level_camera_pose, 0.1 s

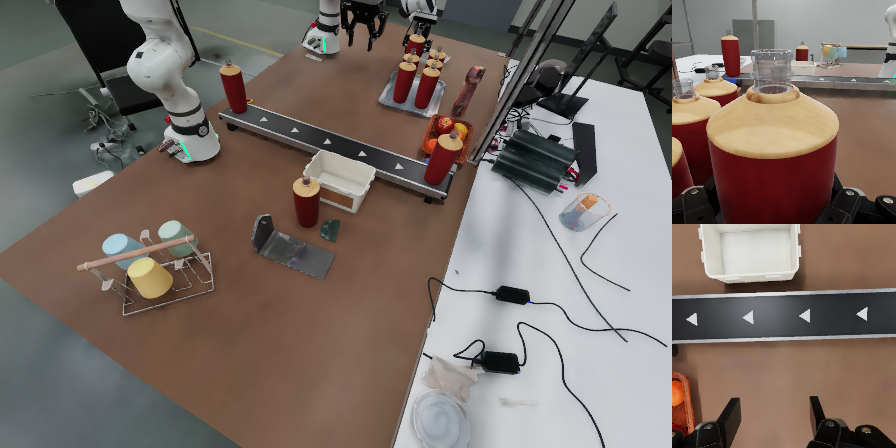R 97 372 960, 0 100 0, -91 0 42, 60. L 431 615 1545, -35 27 -90, -93 -2 36, 77. Camera 772, 5 81 59, 100 -6 0
R524593490500600500409500542060 L608654636465527410407498536077

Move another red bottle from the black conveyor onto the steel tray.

L609660634465526410407500536037
